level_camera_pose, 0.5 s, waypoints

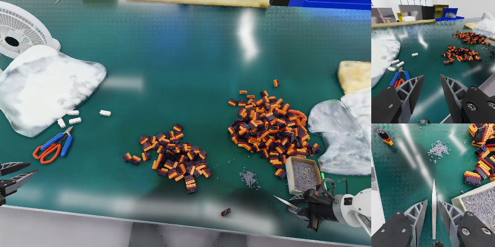R 374 712 142, -40 88 25, 51 -1 86, 25. L -449 525 200, 50 56 66, 80 -2 -59, 33. Camera 724, 0 82 57, 100 0 0
R594678285460588525551499586025 L388631300550556566580498441033

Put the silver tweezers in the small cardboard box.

R593678285460588525551499586000 L388631300550556566580498441032
